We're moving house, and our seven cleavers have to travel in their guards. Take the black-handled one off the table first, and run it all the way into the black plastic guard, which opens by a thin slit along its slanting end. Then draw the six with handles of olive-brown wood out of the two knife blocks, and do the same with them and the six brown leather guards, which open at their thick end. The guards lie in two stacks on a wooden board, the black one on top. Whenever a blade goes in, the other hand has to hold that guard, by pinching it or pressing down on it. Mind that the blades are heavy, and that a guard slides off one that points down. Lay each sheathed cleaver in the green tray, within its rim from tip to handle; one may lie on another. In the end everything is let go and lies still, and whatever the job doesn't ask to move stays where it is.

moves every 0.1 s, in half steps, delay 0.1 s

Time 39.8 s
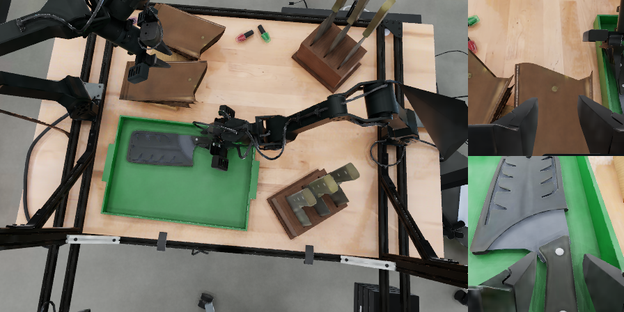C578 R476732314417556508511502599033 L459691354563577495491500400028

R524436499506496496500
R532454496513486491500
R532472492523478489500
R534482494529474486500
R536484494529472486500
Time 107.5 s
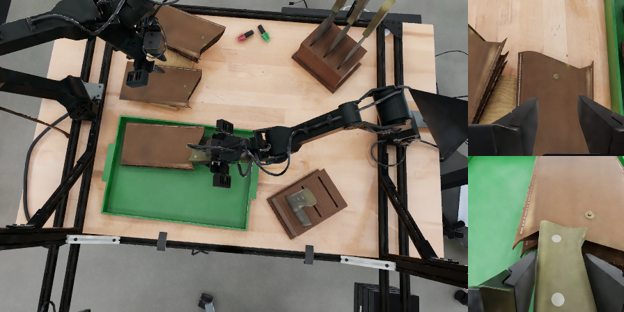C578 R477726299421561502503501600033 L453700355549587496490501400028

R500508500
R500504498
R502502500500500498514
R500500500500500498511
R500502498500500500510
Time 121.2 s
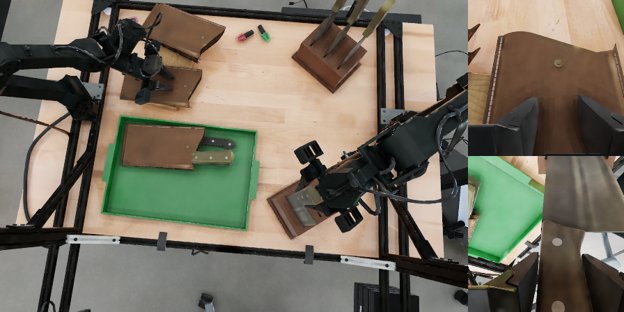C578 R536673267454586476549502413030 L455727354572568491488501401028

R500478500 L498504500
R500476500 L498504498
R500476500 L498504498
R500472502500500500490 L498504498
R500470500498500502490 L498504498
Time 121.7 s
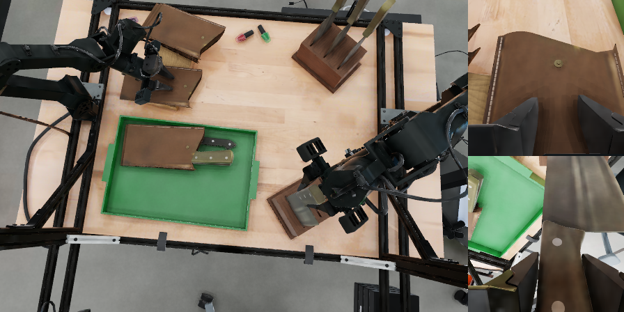C578 R535666266454586476549502413030 L455726354572568491488501401028

R500470500 L498504500
R500472498498502500490 L498504500
R500482500 L498504500
R500482500488506505490 L496504500
R496476500479512511490 L498504498
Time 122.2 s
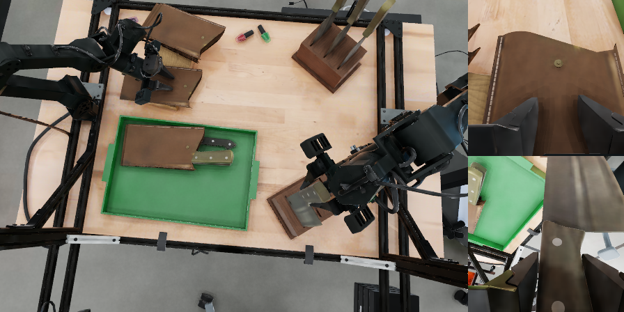C578 R535660267453584475548501412030 L455727354572569492488501401028

R498482500482510507490 L498504500
R498486502481512509490 L498504498
R498488504475514512490 L498504498
R500484504467518516490 L498504500
R502482506465518516490 L498504500
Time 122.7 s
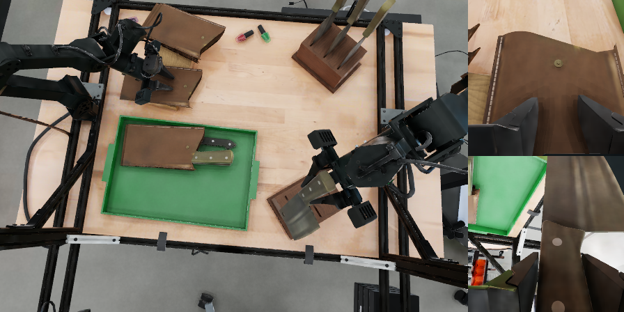C578 R535656267441573466538488408030 L455727354572569492488501401028

R506488508465516514490
R509488509465514514490 L498504498
R511490511465512514490 L498504498
R513490511463512514490 L496504498
R508494507479508509490 L498504500
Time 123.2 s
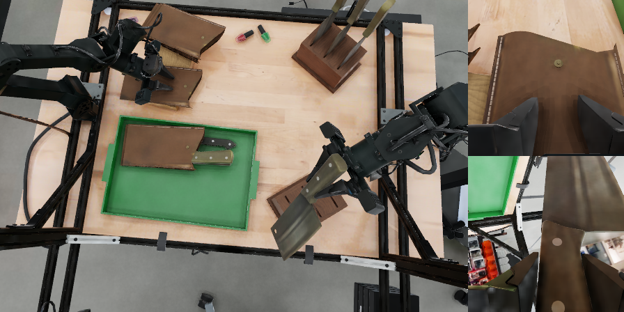C578 R537653270428553455529464411030 L455727354572569492488501401028

R508496505482504507490 L498504500
R511498509481504509490 L496504498
R513498511477506509490 L498504498
R508498505484504505490 L498504498
R506500506488502505490 L498504498
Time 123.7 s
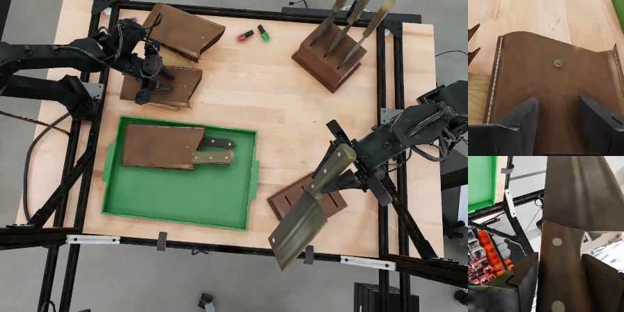C578 R539652272422538451527450418030 L455727354572568492488501401028

R508498505486502505490 L498504500
R508500507486502505490 L496504498
R510500505486502505490 L498504498
R508500505488502505490 L498504498
R508500505488502505490 L496506500
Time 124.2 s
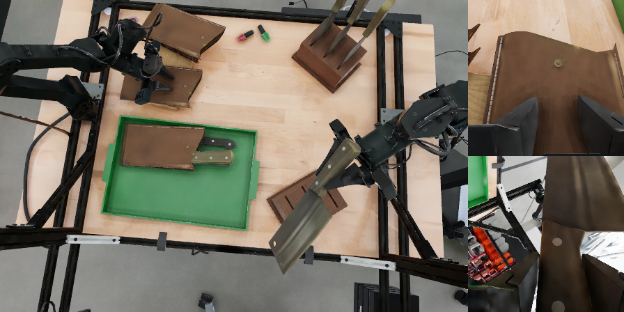C578 R541652273419530449528443423030 L455726354572569492488501401028

R508500505490502505490 L498504500
R508498505490502505490 L498504498
R508500505490502505490 L498504498
R508502503490500505490 L498504500
R506500504488500505490 L496504500
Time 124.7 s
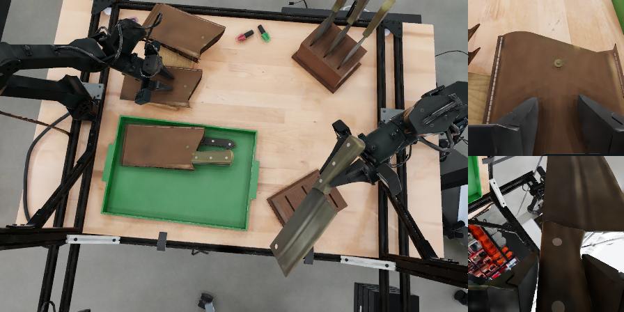C578 R543652275418522448529438427030 L455727354572568492488501401028

R508500505488500503490 L498504500
R508500505488502503490 L498504498
R506502504492502502490 L498504498
L498504500
L496504500
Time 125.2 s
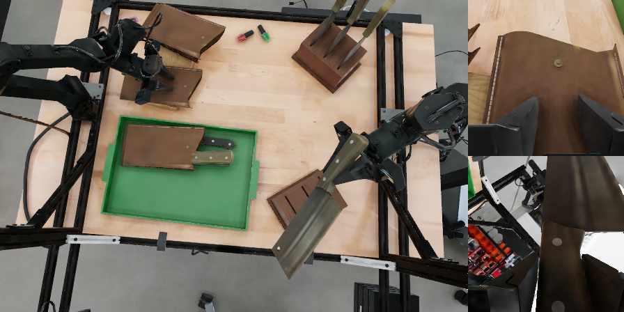C578 R545653276417516447530433433030 L455727354572569491488501401028

L496504498
L498504498
L498504498
L498504498
hold
L498504500
L498504500
hold
L498504498
R498500502 L498504500
R494506502496502496490 L498504500
R488512507492504493490 L498504498
R480520507487506489490
R475528512483510485490 L498504498
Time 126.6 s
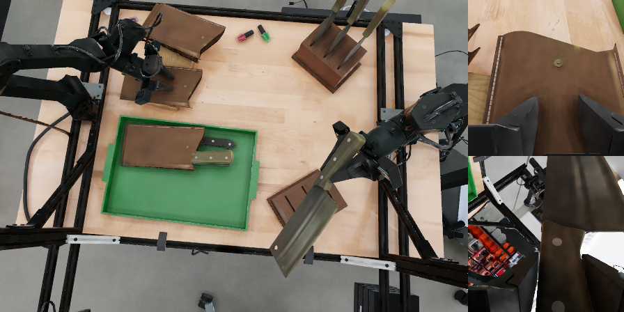C578 R543654277416516448527429435030 L455727354572569491488501401028

R471532516479512481490 L498504500
R465536522475516478490 L498504500
R462542526470518476490 L498504498
R462548528466520474490 L498504498
R460552535464522474490 L496504498
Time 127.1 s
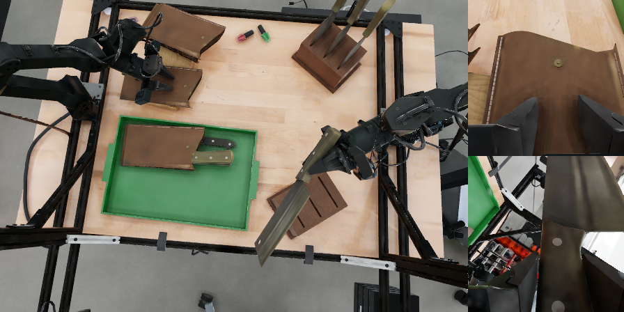C578 R535663282413521456505414450030 L455727354572569492488501401028

R460556541460524472490 L498504500
R461560545458526473490 L498504500
R465564548454528471490 L498504500
R467568554452530471490 L498504498
R469568556450532473490 L498504498
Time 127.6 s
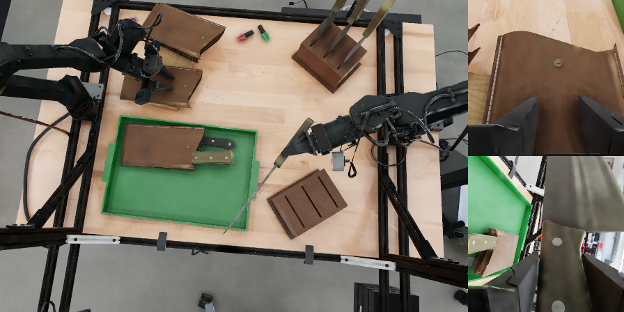C578 R526678293410529468475404486030 L455727354572569492488501401028

R474568560448534473490 L498504498
R480570561448534475490 L498504498
R486572563446536477490
R490570563446536477490 L496504500
R494568564447538479490 L496504500
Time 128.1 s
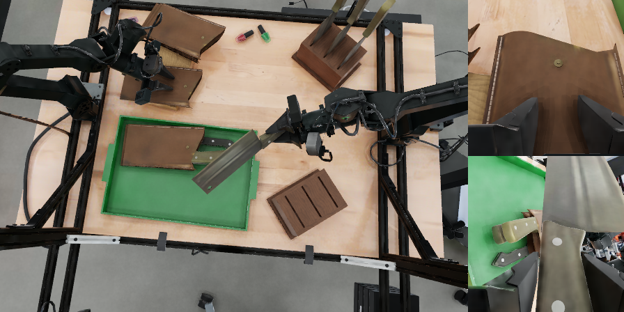C578 R520695308409537481459417538030 L455727354572569492488501401028

R500568562449538481490 L498504498
R506566560449538483490 L498504498
R510562560449538485490 L498504498
R513558555451536487490 L498504500
R517554551453536489490 L498504500
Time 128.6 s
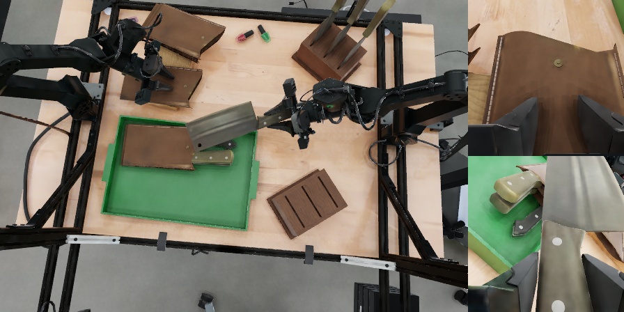C578 R522711323411545494469451581030 L455727354572569492488501401028

R519550545457534491490 L496504500
R521548541459532493490 L498504498
R520542537464530494490 L498504500
R520536533468528494490 L498504498
R518532527472524494490 L498504500
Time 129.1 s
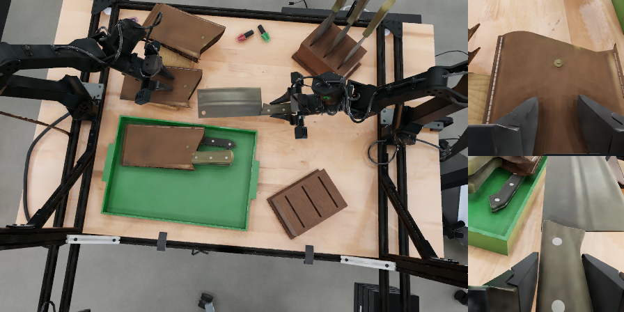C578 R526723334414550502494485599030 L455727354572568491488501401028

R515528523476520496490 L496504500
R513520517480516499490 L498504498
R511514513486512499490 L498504498
R506510506492506499490 L498504498
R502504502 L498504500
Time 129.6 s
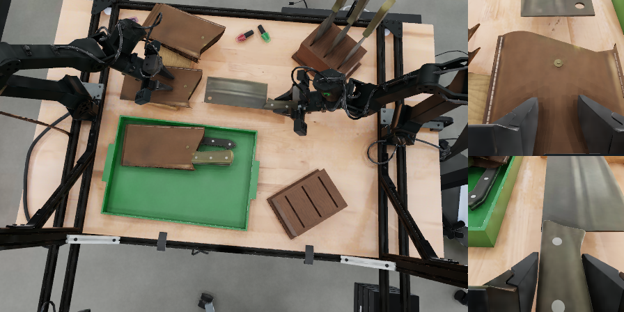C578 R530728339415553506509502600030 L455727354572569492488501401028

R502504500 L498504498
L498504500
L498504500
hold
L498504498
L498504500
hold
L496504500
L498504498
R494498500 L498504498
R488498501 L498504498
R484498503502500498490 L498504500
R482500503 L498504500
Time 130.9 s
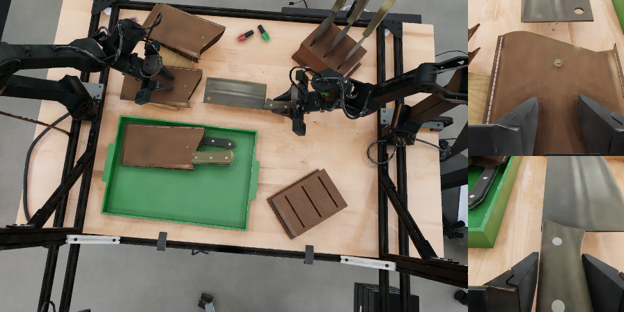C578 R528728339416553506509503600030 L455727354572569491488501401028

R476498503 L498504500
R472498504
R476498503 L498504498
R476500503 L498504498
R472500504 L498504498
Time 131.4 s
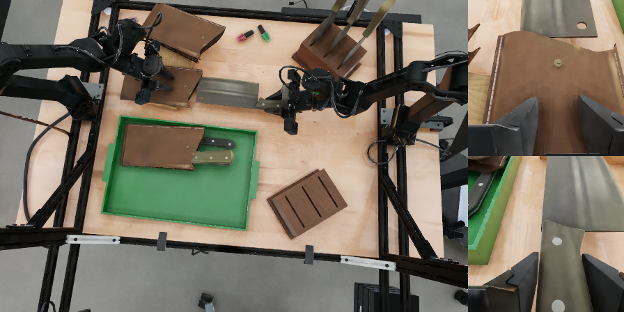C578 R523728339416554506508502600030 L455727354572569491488501401028

R470500504 L496504500
R470498504 L496504498
R470500506
R468498504 L498504500
R468500504 L498504500
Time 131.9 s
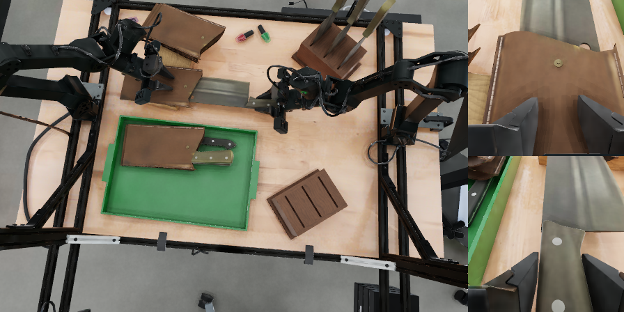C578 R515729340416554506508502600030 L455726354572568492488501401028

R478500503 L498504498
R478500503 L498504498
R474500504
R470496506 L498504500
R470498504 L498504500
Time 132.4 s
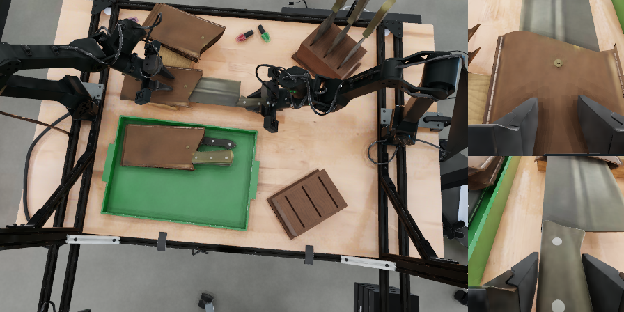C578 R509729341416554506508502600030 L455727354572568492488501401028

R470500506 L498504500
R470500506 L498504498
R470498506 L498504498
R470500504 L498504498
R480500503 L498504500
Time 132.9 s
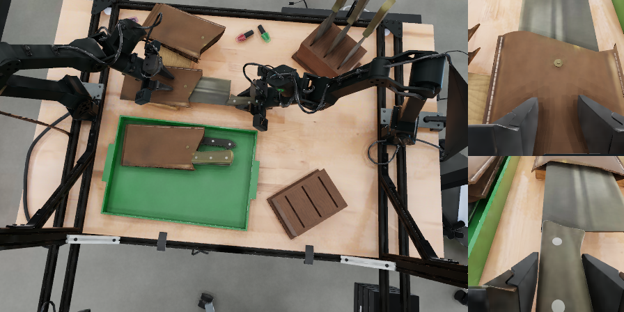C578 R502729342416554506508502600030 L455727354572569492488501401028

R480498503 L496504500
R474498504 L496504498
R468500506 L498504498
R470498506 L498504498
R470498504 L498504500
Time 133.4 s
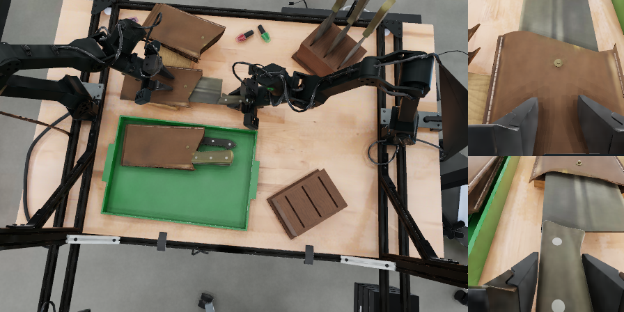C578 R495729342416554506508502600030 L455727354572568492488501401028

R470498504 L498504500
R470500506 L498504498
R470498504 L498504498
R480498503
R480500503 L498504500
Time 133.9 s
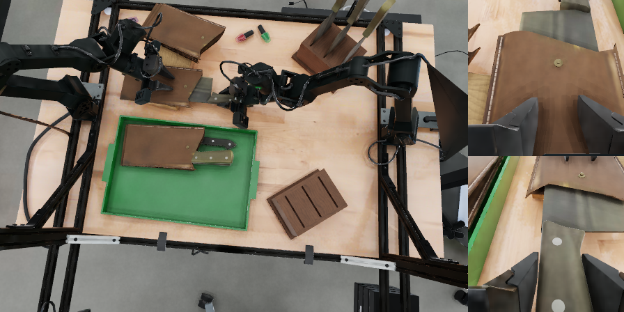C578 R488729343416554506508502600030 L455727354572569492488501401028

R474500504 L498504500
R470500506
R470498506 L498502498
R472498506
R470500504 L498504500
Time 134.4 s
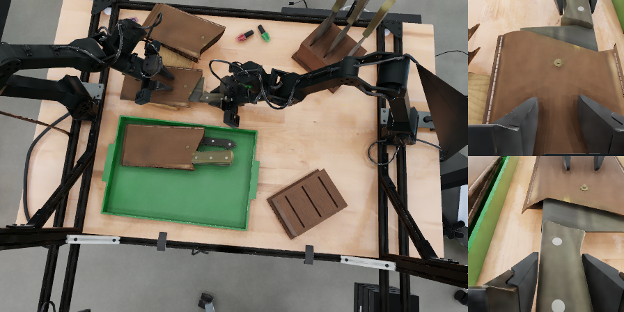C578 R482729344416554506508502600030 L455727354572569492488501401028

R470498504 L498504500
R470498506 L498504498
R472500504
R470498504 L498504498
R474498504
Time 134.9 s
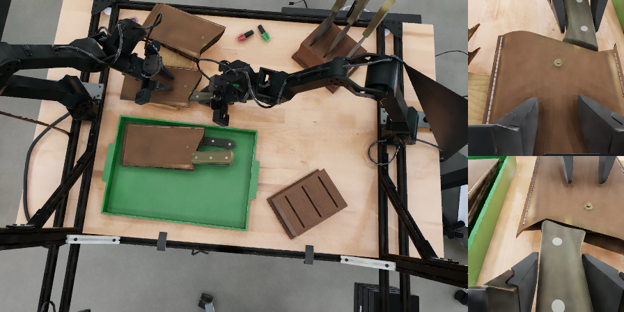C578 R474729345416554506508502600030 L455727354572569492488501401028

R480500503
R490500501
hold
L498504498
L496504498
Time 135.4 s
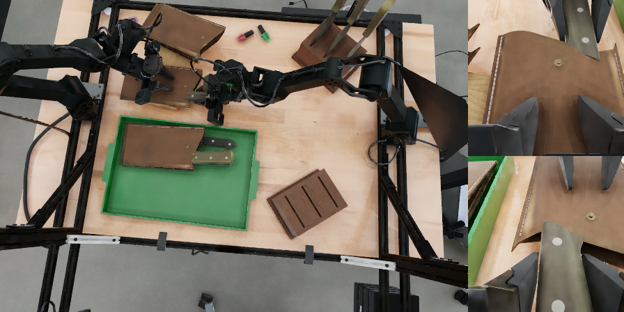C578 R471730345417555506508502600030 L455727354572569492488501401028

L498504500
hold
L498492498
L498480500
L500470502500500502500
L500474502
R498482494501502510490 L498458502503500516500
R496464492501502520490 L498442500504500530500
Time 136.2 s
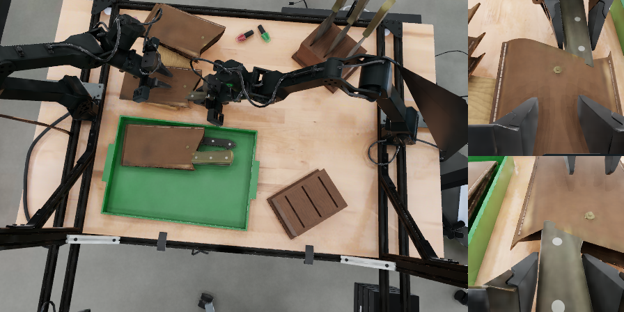C578 R471730345416554506509502600030 L455721354570571491488500401028

R497452488501500518490 L498428500506500538500
R499444488501498512490 L498430500504500538500
R502466494 L498454502503498524500
R502488500 L500482502501498510500
hold
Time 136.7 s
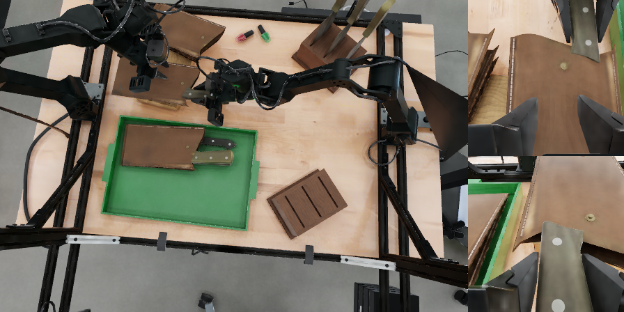C578 R471721343411545507509502600030 L454708354549587494487501401028

hold
hold
hold
R499498478500500498490
R498496428497498490490
R502494366495494480490
